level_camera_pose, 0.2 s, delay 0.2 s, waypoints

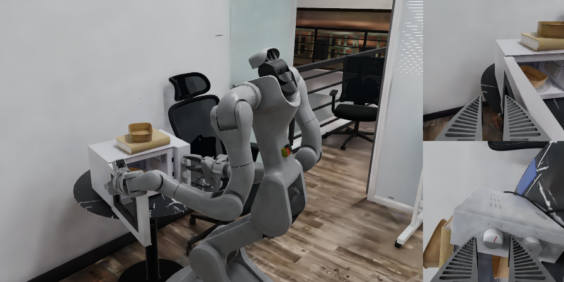R -123 788 1848, -81 7 58, 20 97 16, 59. L -412 729 1470, -46 41 79, 86 0 51, 38. Base. Camera 963, 0 34 94, 100 0 0
R469697712419507558520597516059 L397682618454541579586500551038 B500500500

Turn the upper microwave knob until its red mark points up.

R469697712419508558520597515060 L397683617454541579586500551040 B500500499
